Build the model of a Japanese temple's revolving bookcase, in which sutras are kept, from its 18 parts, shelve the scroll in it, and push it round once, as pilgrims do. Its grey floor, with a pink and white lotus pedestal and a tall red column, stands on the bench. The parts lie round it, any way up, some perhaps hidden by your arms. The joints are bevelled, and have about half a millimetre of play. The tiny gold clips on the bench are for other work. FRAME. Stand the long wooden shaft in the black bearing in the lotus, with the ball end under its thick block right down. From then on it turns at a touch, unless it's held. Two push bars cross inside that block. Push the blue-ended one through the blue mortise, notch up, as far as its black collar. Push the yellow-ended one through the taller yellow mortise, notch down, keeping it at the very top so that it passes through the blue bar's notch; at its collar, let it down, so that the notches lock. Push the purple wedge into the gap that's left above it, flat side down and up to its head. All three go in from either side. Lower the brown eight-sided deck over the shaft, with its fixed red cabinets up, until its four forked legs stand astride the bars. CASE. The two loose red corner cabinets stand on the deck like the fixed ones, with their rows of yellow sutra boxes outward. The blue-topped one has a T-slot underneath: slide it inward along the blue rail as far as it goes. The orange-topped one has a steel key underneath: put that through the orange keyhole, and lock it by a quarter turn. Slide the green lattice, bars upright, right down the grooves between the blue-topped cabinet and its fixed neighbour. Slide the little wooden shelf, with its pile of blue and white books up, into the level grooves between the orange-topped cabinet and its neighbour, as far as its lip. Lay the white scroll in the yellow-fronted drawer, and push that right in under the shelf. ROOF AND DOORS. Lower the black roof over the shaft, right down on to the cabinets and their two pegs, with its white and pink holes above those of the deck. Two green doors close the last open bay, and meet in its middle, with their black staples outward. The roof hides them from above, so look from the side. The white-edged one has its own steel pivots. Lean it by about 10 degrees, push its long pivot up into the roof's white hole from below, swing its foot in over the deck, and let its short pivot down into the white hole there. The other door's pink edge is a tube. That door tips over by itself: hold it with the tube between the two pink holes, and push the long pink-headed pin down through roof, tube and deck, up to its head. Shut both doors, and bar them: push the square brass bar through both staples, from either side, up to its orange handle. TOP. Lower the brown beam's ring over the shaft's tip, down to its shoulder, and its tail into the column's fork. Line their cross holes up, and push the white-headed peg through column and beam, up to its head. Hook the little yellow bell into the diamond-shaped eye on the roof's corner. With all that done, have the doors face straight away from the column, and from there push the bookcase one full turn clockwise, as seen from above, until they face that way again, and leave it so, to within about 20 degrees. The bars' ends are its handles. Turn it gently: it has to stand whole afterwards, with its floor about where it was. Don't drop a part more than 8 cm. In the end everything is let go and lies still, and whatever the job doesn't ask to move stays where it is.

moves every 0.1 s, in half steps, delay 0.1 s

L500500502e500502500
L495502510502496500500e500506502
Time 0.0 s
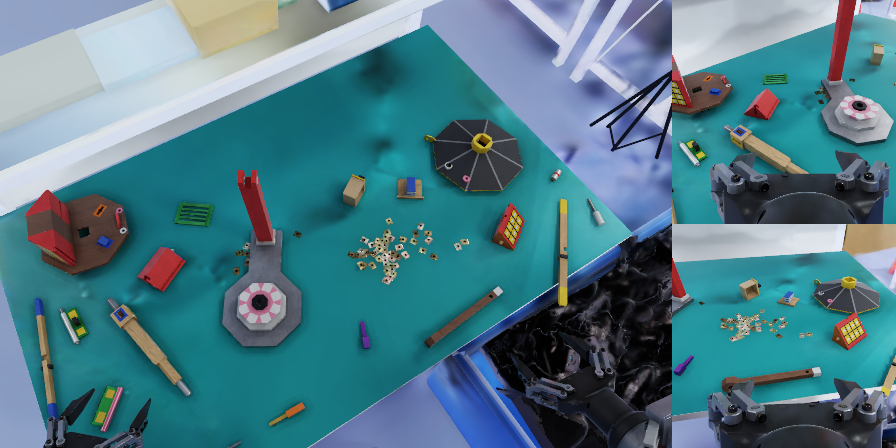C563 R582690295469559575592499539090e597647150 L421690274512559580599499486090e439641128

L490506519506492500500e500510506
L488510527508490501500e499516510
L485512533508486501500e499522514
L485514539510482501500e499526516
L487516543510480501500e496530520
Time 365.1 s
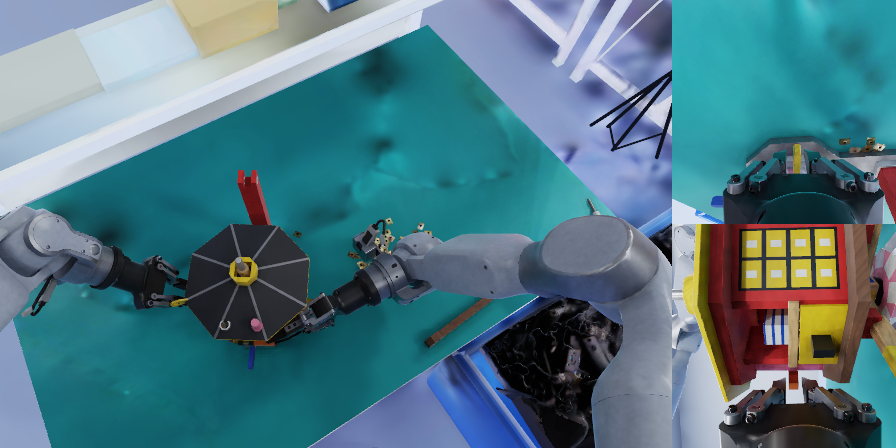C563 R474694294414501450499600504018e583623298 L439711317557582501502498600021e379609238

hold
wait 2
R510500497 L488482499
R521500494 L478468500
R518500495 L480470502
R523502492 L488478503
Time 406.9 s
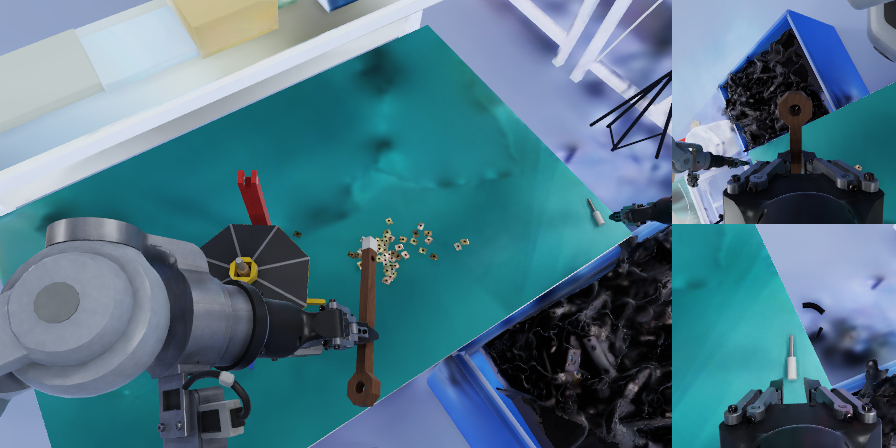C563 R644712363493592539598500518023e634588264 L512628282564576515424565498012e385562229

L423568604507498537490e521504558
L388592646508496551490e532512583
L362602666509494561490e537522595
L348602666509494563490e541532596
L356590647507494559490e539538587
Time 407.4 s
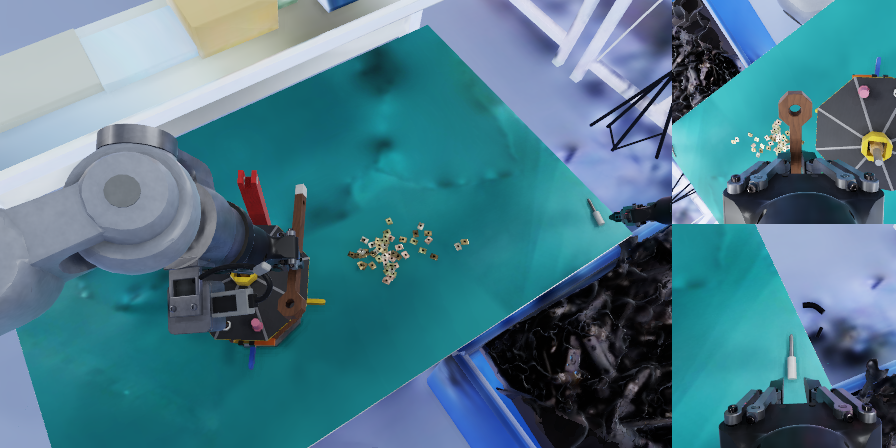C563 R644712363493592539598500518023e634588264 L486647313527594523404528501012e391564243

L381570615504494546490e533536569
L428542569502496528490e523526544
L470518530501498512490e509512519
L495504508
hold
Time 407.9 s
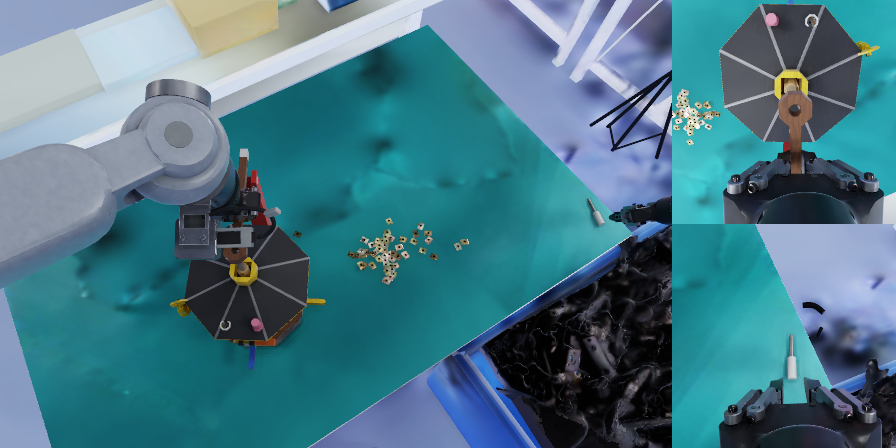C563 R644712363493592539598500518023e634588264 L465659333498596527400499498012e397570256

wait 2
L502504494
L503504490
L503502490
L503500492500502498490
L505500490
L505500492
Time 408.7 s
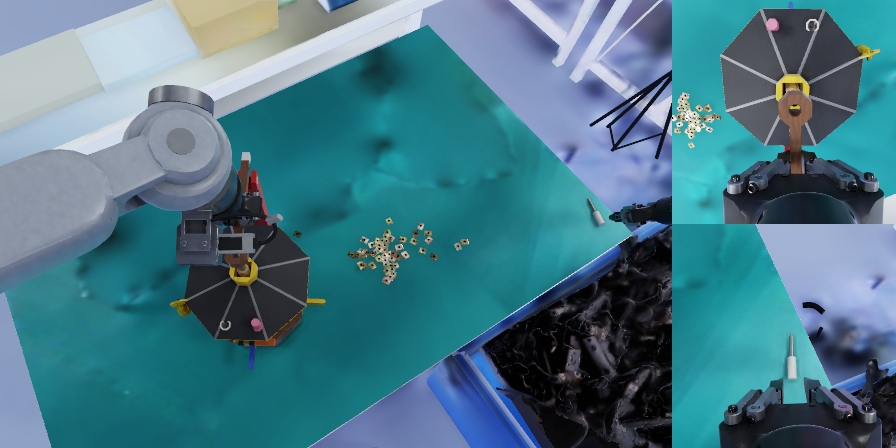C563 R644712363493592539598500518023e634588264 L466660331499596527400499499012e397570256

L502500496
Le502490498
Le504490498
hold
hold
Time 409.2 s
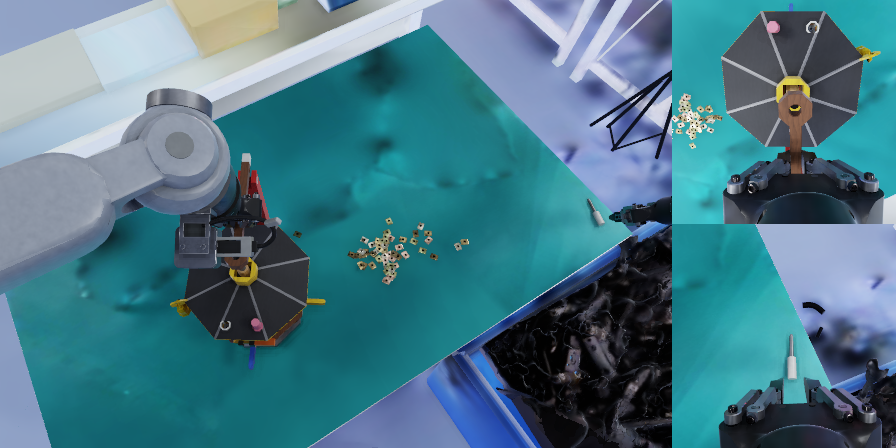C563 R644712363493592539598500518023e634588264 L466660331499596527400499499012e396569255

hold
L502502498498500500490
L502504498496500498490
L500508502
L498512502
L498514500
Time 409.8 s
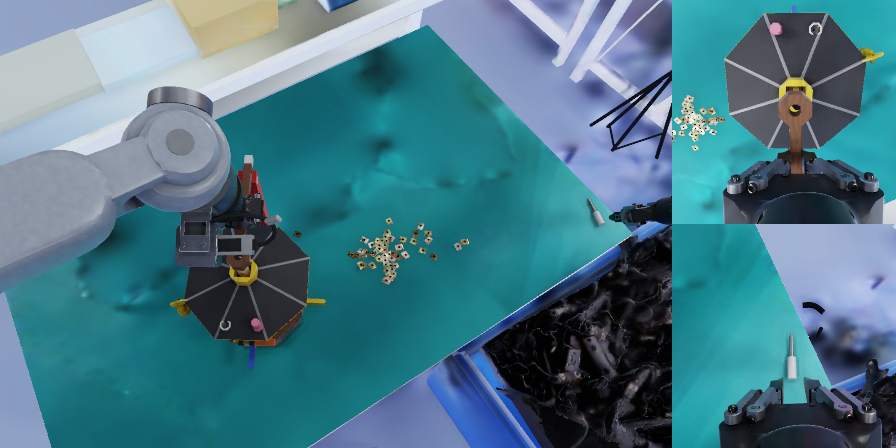C563 R644712363493592539598500518023e634588264 L466660331500597525400500499012e397570256

L498512500
L498514498
L498516496
L498514494
L498508496
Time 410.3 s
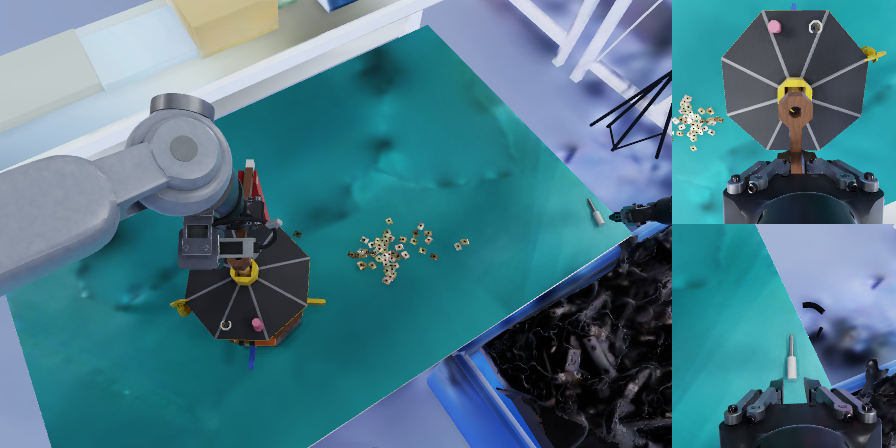C563 R644712363493592539598500518023e634588264 L466662331500597526400500499012e397571256

L500506496
L500506496
L500506496
L500506496
L500504496
L500504496
L500504496
L500504498
L500502498
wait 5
L498504500
L496504504502500500490
L495504508504500500490
L495500510506498500490
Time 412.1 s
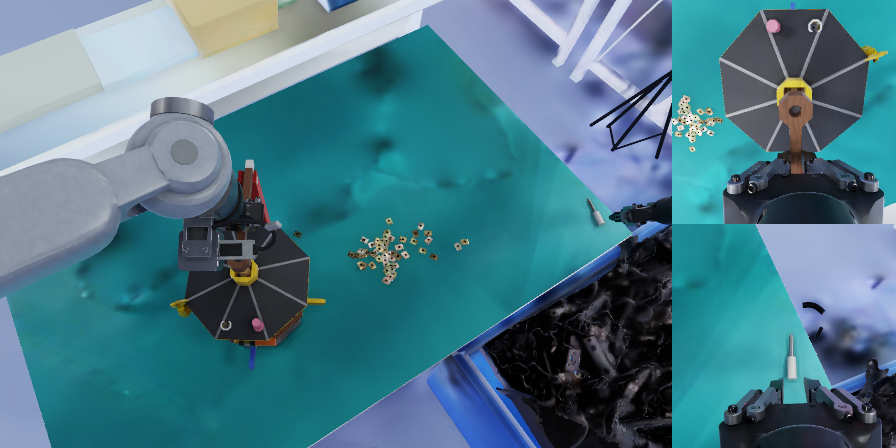C563 R644712363493592539598500518023e634588264 L466664331500596526400500499012e396571256

L493498511
L493496513506500500490
L493500511
L495504508
L498502506
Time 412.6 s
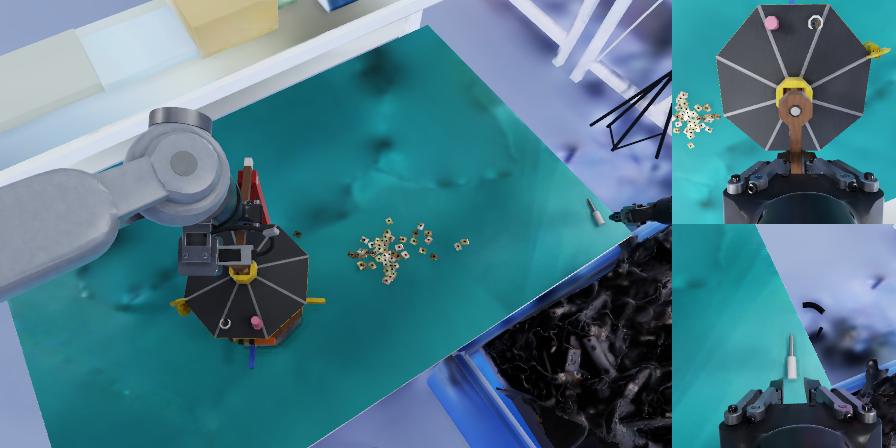C563 R644712363493592539598500518023e634588264 L466665332500596529400501499012e395572256

L498504506e506490502
L498506506e506490502
L496506504
L496504502
L496504502
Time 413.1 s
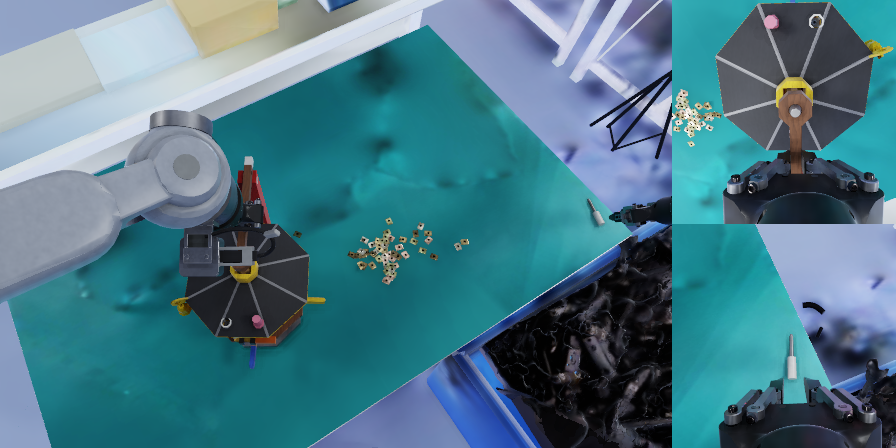C563 R644712363493592539598500518023e634588264 L466665333501595530400501499012e396571256

L496504502
L496504502
L496504502
L496504502
L496504502
L496504502
L496504502
L496504502
L496504502
L496504502
L498498500
L500492500500500500490
L500488500
L498482502
L498482506
L497484510
L497488508
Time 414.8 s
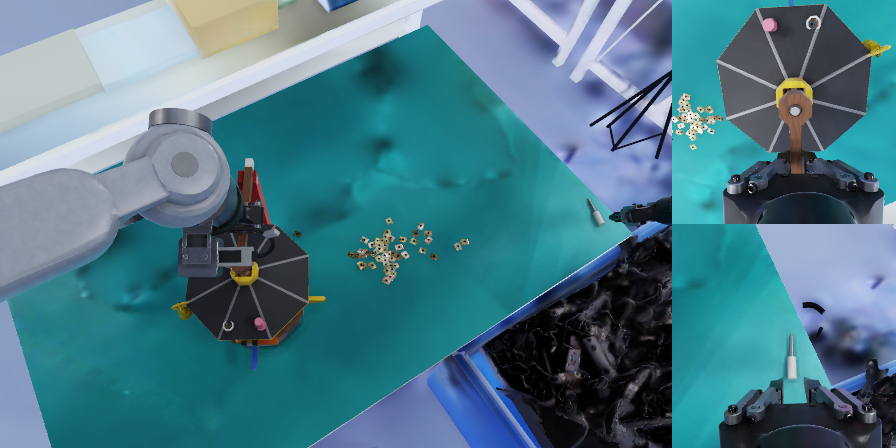C563 R644712363493592539598500518023e634588264 L466665331501596528400501499012e396570255

L497488508
L497488510
L497490508
L498494506
L498496504
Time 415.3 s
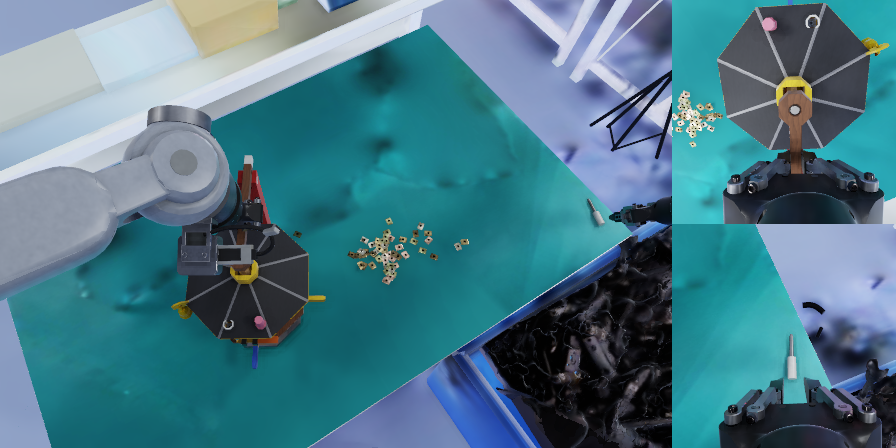C563 R644712363493592539598500518023e634588264 L466664332501596529400501499012e396570255

hold
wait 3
L500502502496500500490
L498504502490498501490
L498506504490498501490
L498508504490498499490
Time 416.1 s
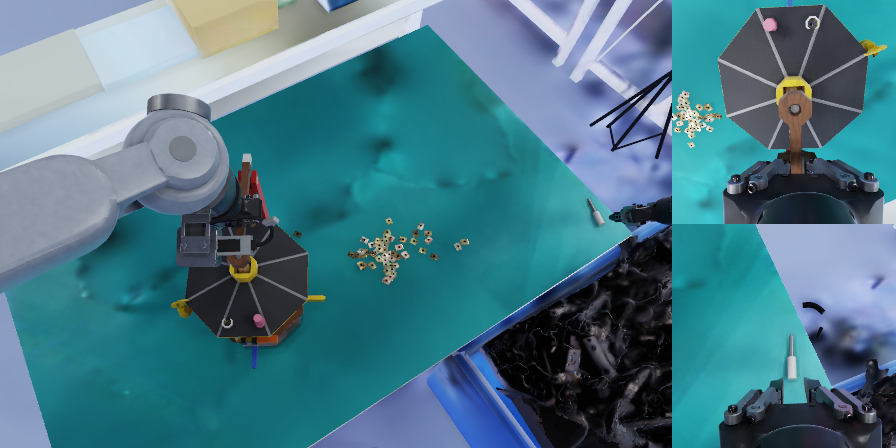C563 R644712363493592539598500518023e634588264 L465663333500596526400501498012e397570256

L500512500494498500490
L500514500
L500514498
L502514498
L502512498
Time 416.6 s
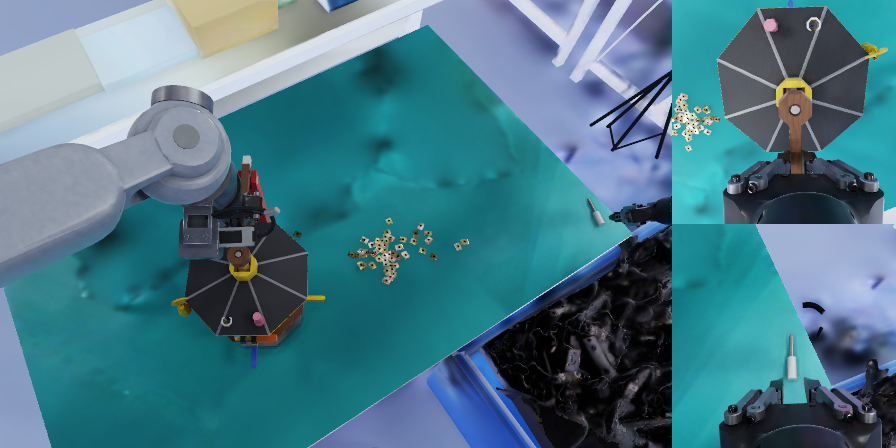C563 R644712363493592539598500518023e634588264 L465665333500597524400501497012e398570258

L500508498
L500506498
L500504498
L500504498e506492500
L500504498
hold
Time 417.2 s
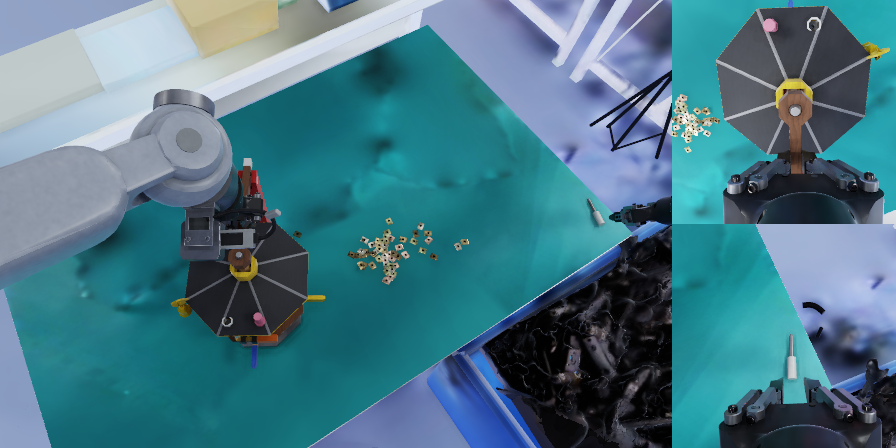C563 R644712363493592539598500518023e634588264 L465666333500597523400501498012e399570258

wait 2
L500504500
L500508502
L500512500
L500514500
L500514500
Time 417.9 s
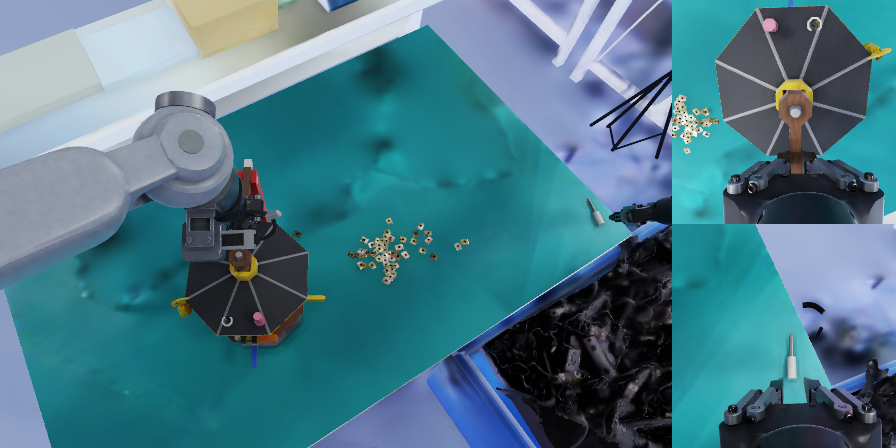C563 R644712363493592539598500518023e634588264 L465667333500597523400501497012e399570258

L500514500
L500510500
L500504500
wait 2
R497522508
R497546514
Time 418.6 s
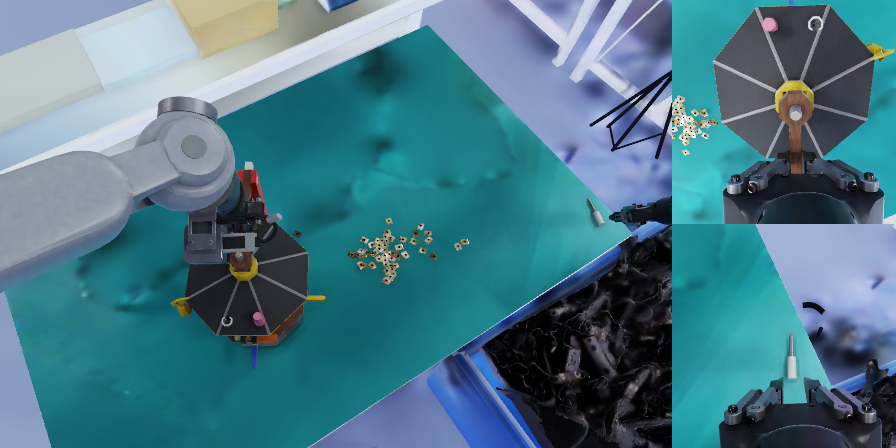C563 R644712364493592539598500518023e634589264 L465669333500597523400501497012e399571259

R495554516
R499548514
R499534512
R499526510
R499514508
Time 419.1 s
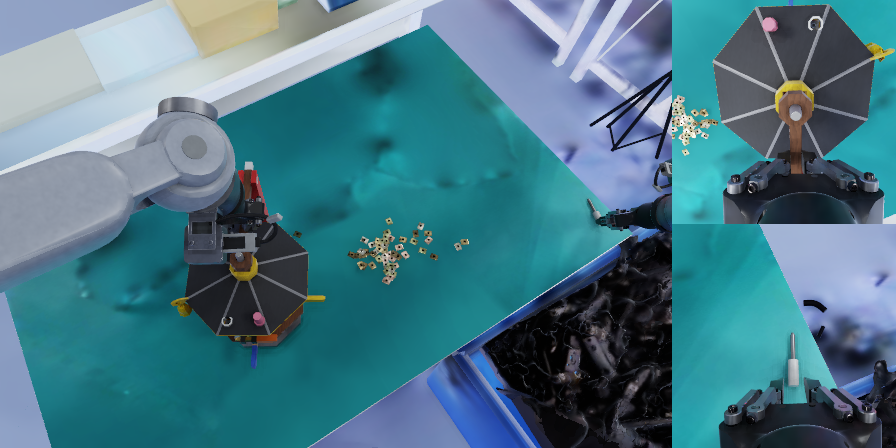C563 R644723367493592539598500518023e630595271 L465669333500597523400501497012e399571259

R498506504
R498502502502498500477
R498500502502498500477
R498502500500500500485
R498502498500500500489
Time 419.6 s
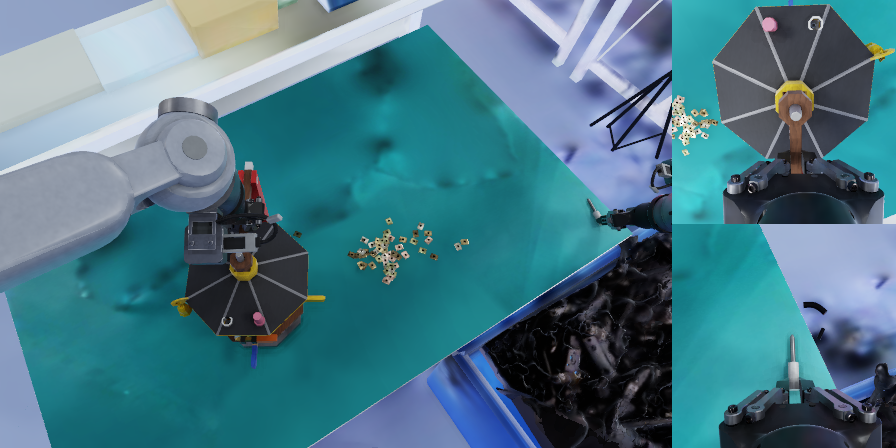C563 R643724368493591540598500518011e629597272 L465669333500597523400501498012e399571259

R498502498500500502489
R498502498500500502489
R500490498
R502480498
R502448502e505462488
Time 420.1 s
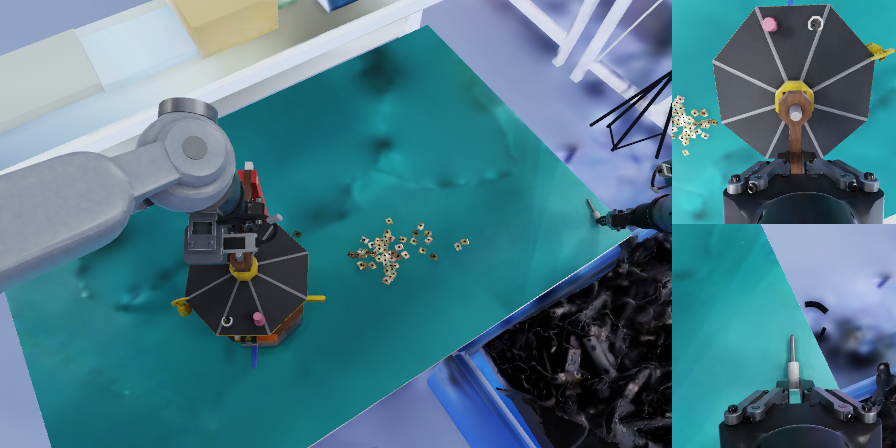C563 R643723367492592540598501518011e629596272 L465669333500597523400501498012e399571259

R502422504e508448481
R500442506
R498480502
R498502496
hold
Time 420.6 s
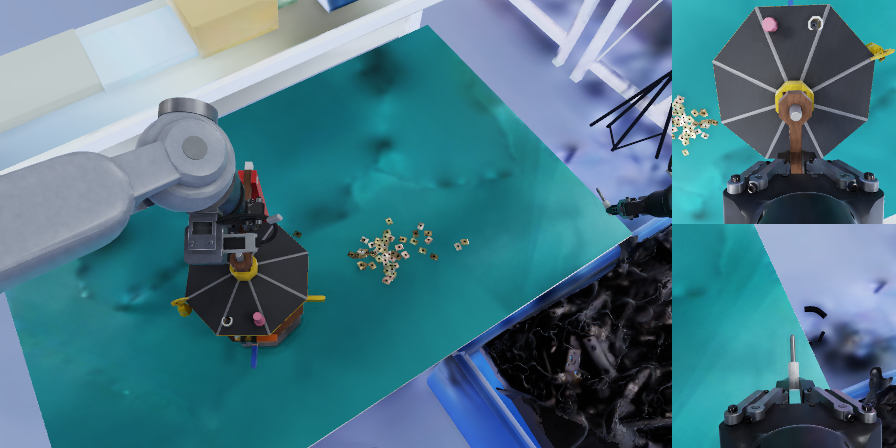C563 R643713368492591540598501518011e630589270 L465669333500597523400501498012e399571259

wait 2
R456488519502490500490e491494509
R330458565506462500490e467480534
R159412605514424503490e433460565
R231426577512442505490e446468550
R174404542514430503490e432460551
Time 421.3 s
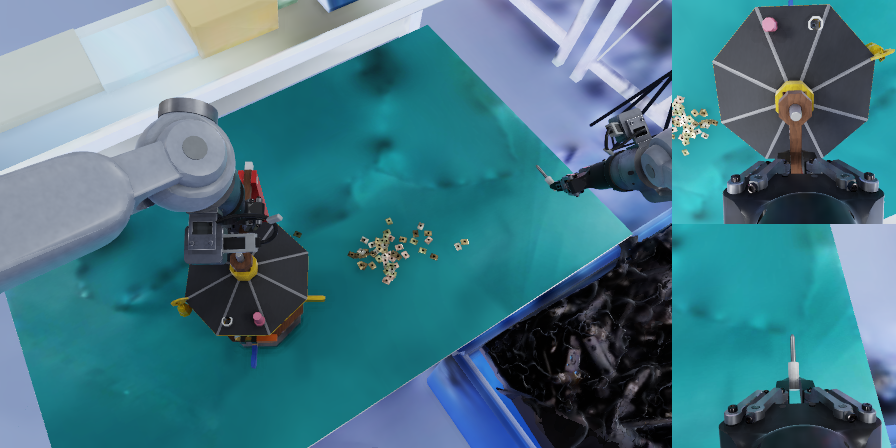C563 R605704380480589540588499547011e623585276 L465669333500597523400501498012e399571259

R300444512508454499490e457476531
R137386493518420503490e418454550
R291434479514448497490e452472526
R163394429520420500490e415454539
R314440447514450495490e450472520
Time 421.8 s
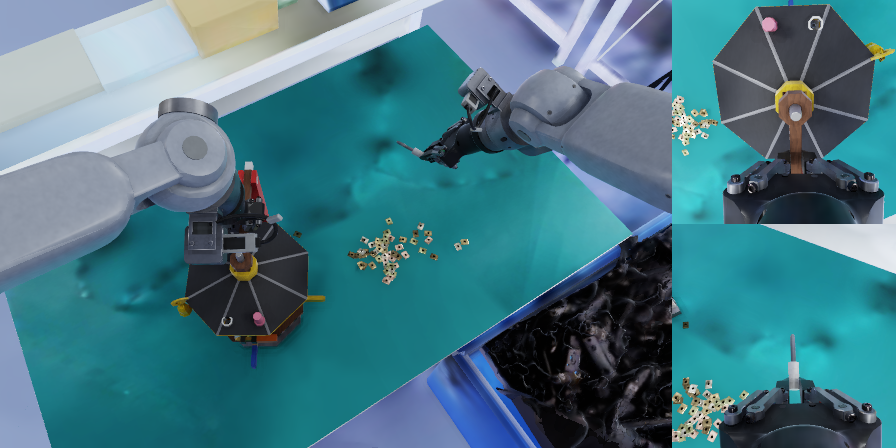C563 R540684380461586535551489585011e607576286 L465669333500597523400501498012e399571259

R224410394518430497490e420460528
R261422375523428494490e422462520
R306438392514446499490e439470515
R415470439508474499490e471486506
R474492480504490498490e490496501
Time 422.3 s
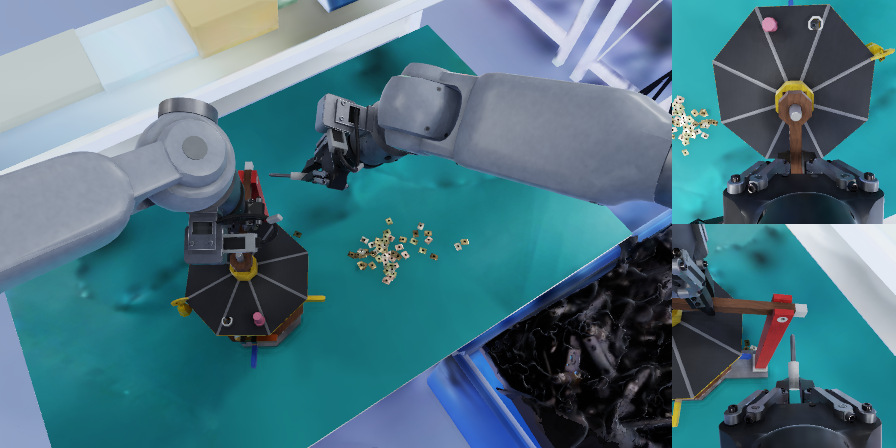C563 R488668358450583524503474596011e592568291 L465669333500597523400501498012e399571259

R477492484500494500490
R496498500
hold
R496498498
hold
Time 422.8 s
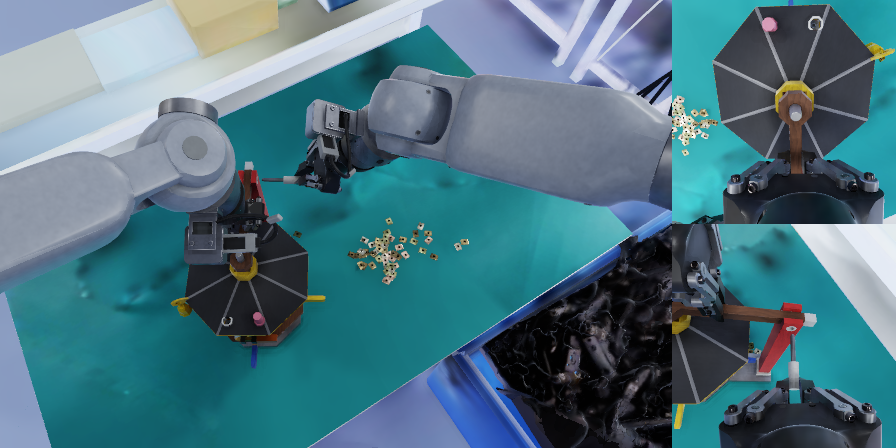C563 R485667356449583523500473596011e591568291 L465669333500597523400501498012e399571259

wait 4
L500500498
L500500496
L500500494
L501500492
L501500492
L500500494
L500500496
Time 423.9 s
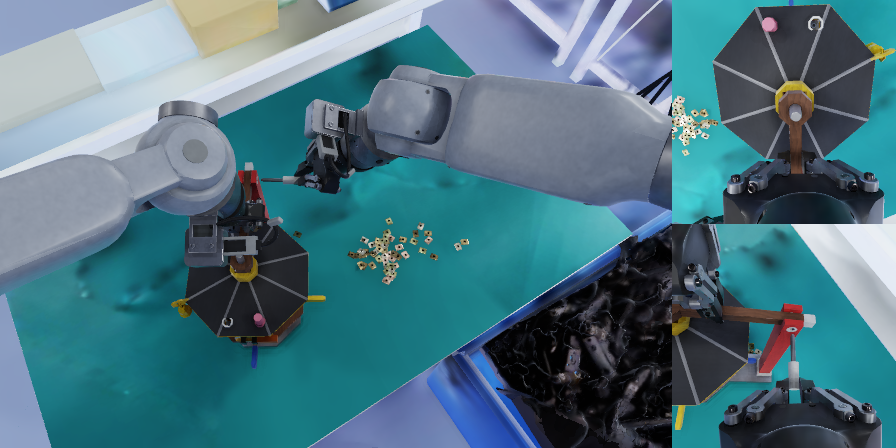C563 R485667356449583523500473596011e590568291 L465669333500597523400501497012e399571258

L500500496
L500500496
L500500496
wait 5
L500500498
hold
hold
hold
hold
R498500500500498500490
R494500500502496500490
R490500501
R490500501
R488500501
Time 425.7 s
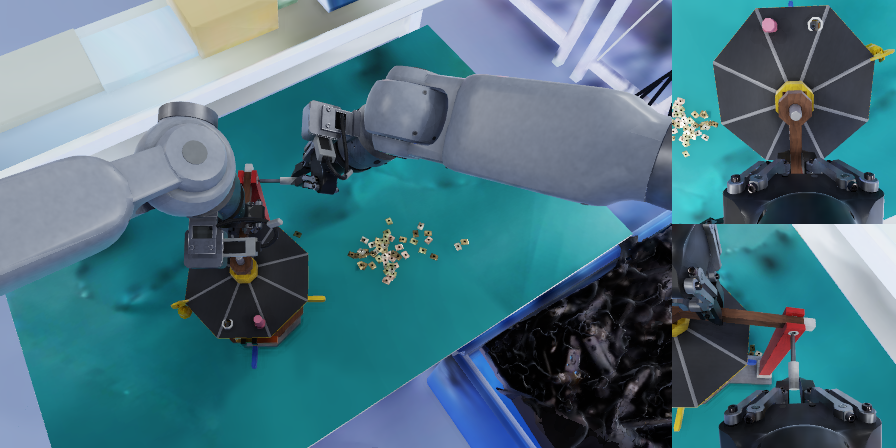C563 R483666355449583523498472596011e590567291 L465669332500597523400501497012e399571258

R488502501
R492502501e484490501
R492500501e484490501
R492500501
R494500500
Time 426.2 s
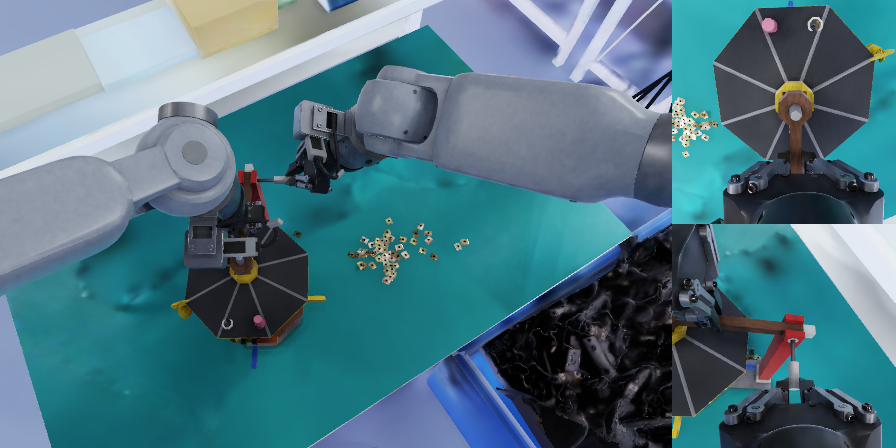C563 R481667355449583523498472596011e587566292 L465669332500597523400501497012e399571258

R492502499
R490500501
R492500501
hold
hold
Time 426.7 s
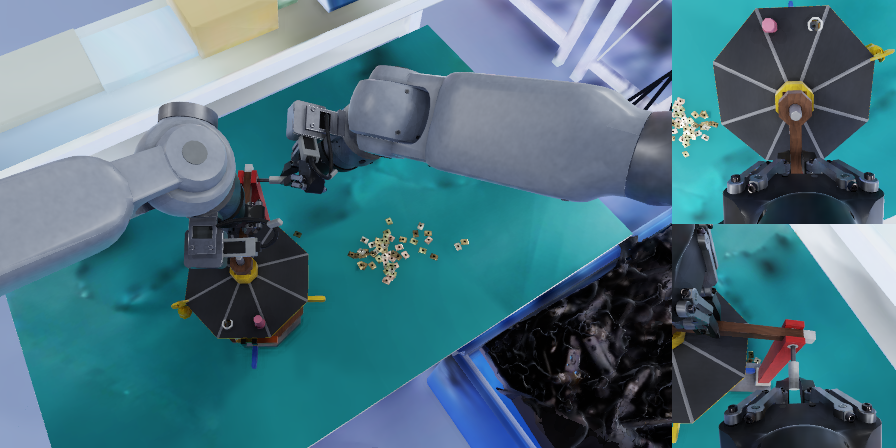C563 R479666355449583523498472596011e585566292 L465669332500597523400501497012e399571258

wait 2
R496502500498498500490
R494502500498494498490
R490500501
R486500499
R490502499
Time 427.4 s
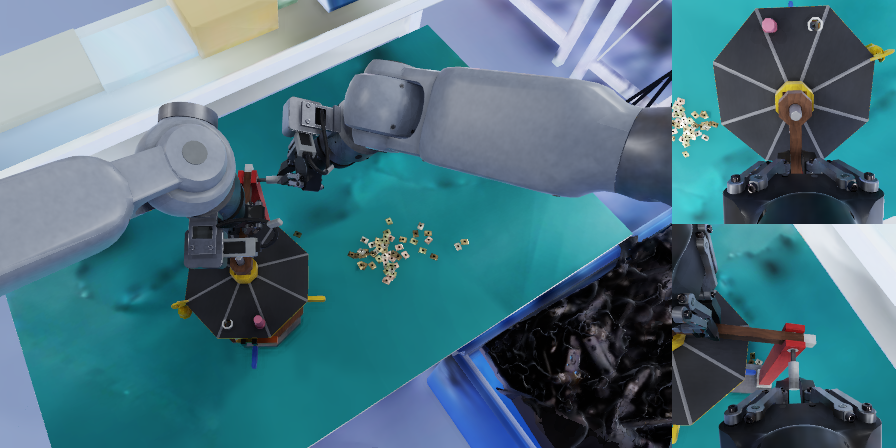C563 R478666356449583521496473596011e583566293 L465669332500597523400501497012e399571258

R492500499
R490500499
R490500499
R488502499
R486502499
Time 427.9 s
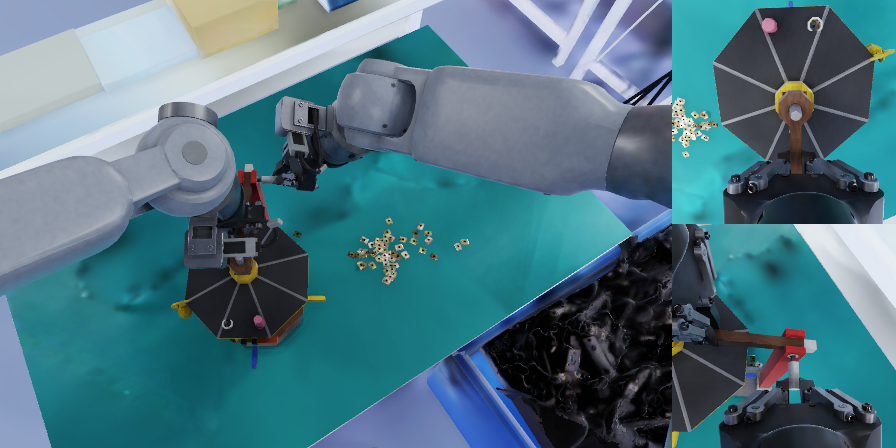C563 R476666356450584521496473596011e582566293 L465669332500597523400501497012e399571258

R488500499
R490500497
R494502498
R494502498
R496500498
R496500498
R496500498
R496500500
R496500500
R496500498
R496500498
R496500498
R496500500
R496500500
R502500500
R508500501
R508500501
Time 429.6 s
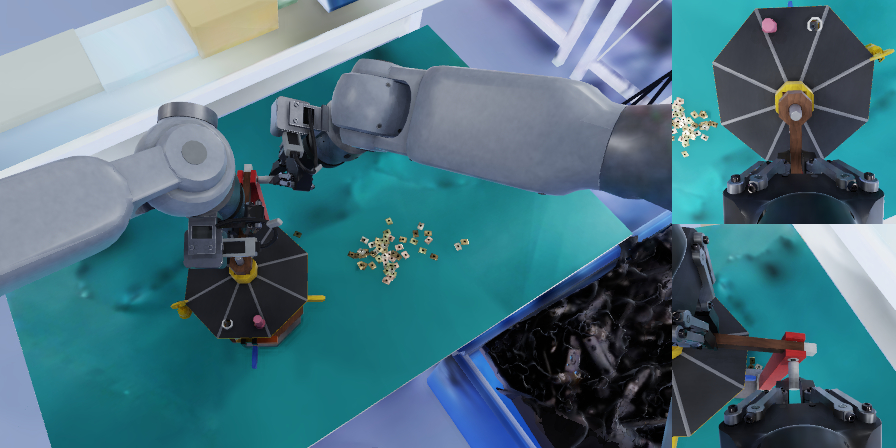C563 R475666356449584521496473596011e581566294 L465669332500597523400501497012e398571258

R512500501
R516500501
R516500501
R518500501
R520500502 L496500500
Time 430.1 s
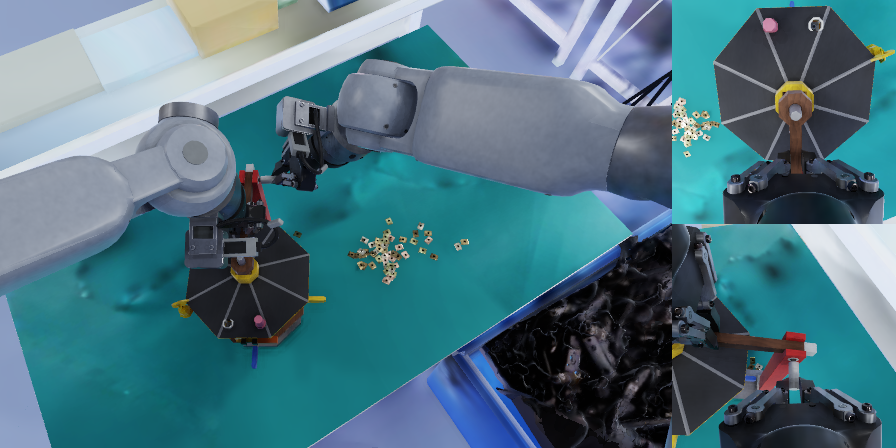C563 R476666356449583521496473596011e582567293 L466669332501597523400501498012e399570258

R520502502 L494500500
R518502503 L494500500
R514502503 L494500500
R514502503 L494500500
R514502503 L494502500
R514502505 L494502500
R514502505 L494500500
R514502503 L494500500
R514502503 L494500500
R514502505 L496502500
R514502505 L496502500
R512502505 L494500500
R512502505 L494500500
R512502505 L494500500
R508502505 L494502500
R504502504 L494502500
R500502504 L494500500
R496502504 L496500500
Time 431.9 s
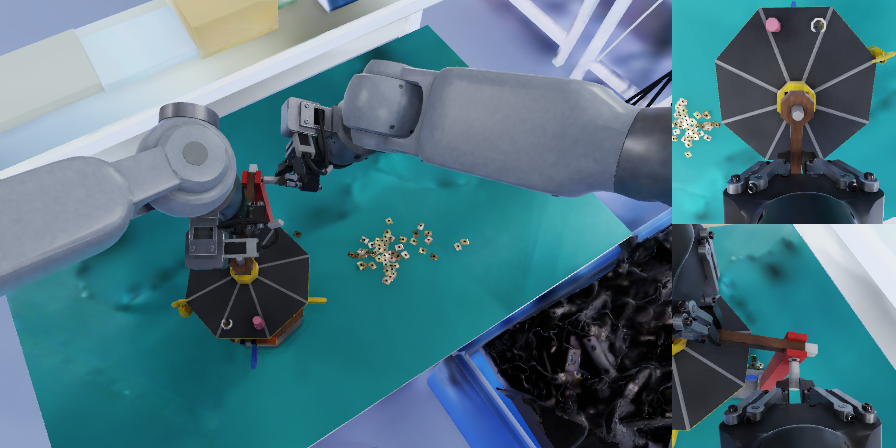C563 R477666355448583521495473596011e583566293 L466669332501597523400501498012e399570258

R494502504 L496502500
R492502503
R490502501
R488500501
R490500501
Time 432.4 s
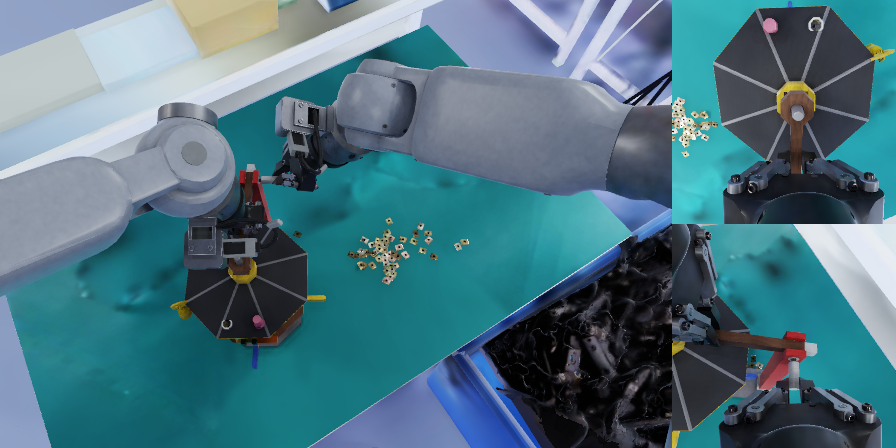C563 R476666355449584521495473596011e582566293 L465669332500597523400501497012e398571258

R494500502
R496500500
R496500500
R496500500
R496500500
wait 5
R496500500
R494500500
R496500500
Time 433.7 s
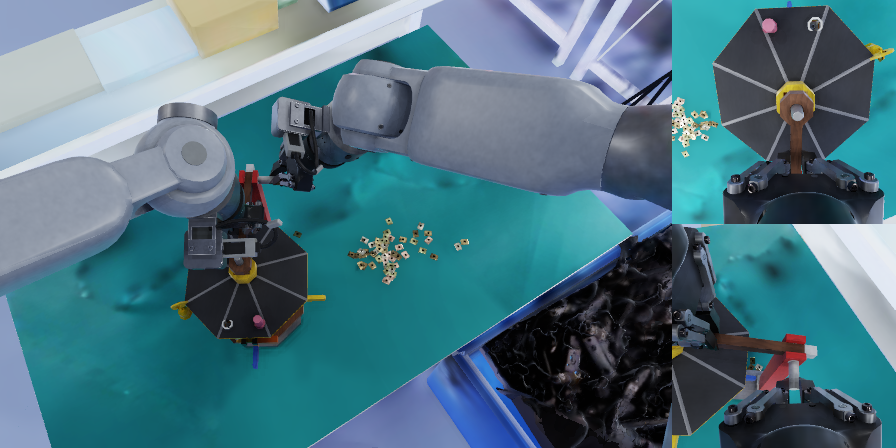C563 R475666355449584521496473596011e581566294 L465669332500597523400501497012e398571258

hold
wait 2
R498500500500500500514 L500500500498500500514
R498500500500500500507 L500500500498500500507
R500500500500500500505 L500498502500500500505
L498494506
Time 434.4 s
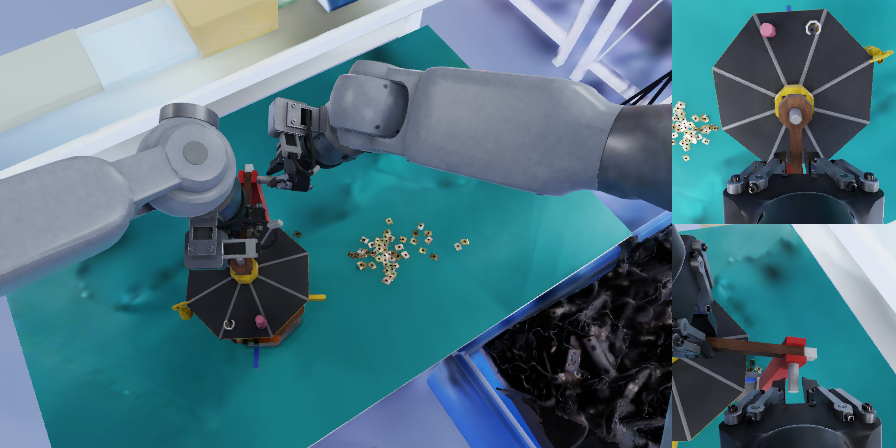C563 R474666355449583521496473596018e580566294 L466670331500598522400501498019e399571258

L498496506
L500496504
R508490499 L500486500
R514480495 L498474498
R527456490 L499448490
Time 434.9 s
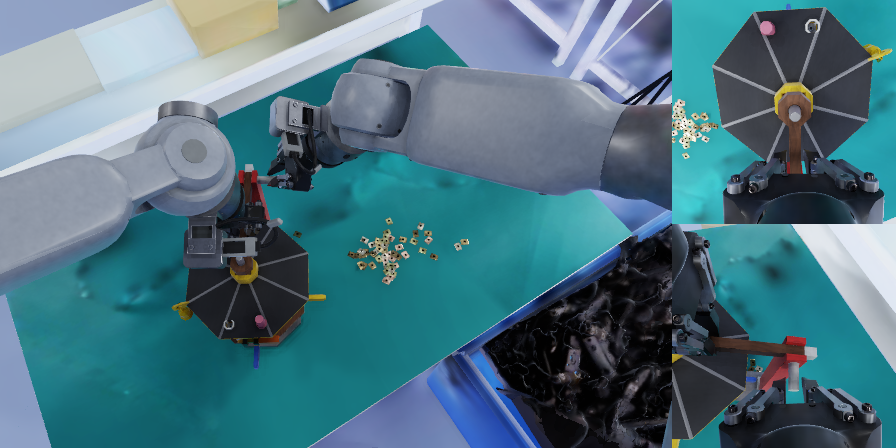C563 R475665355449583521496473596018e581566293 L465668331500597522400501498019e399570258

R537440483 L501428484
R527456490 L503448490
R508486497 L500480498
R500504496e492492497
R500504498
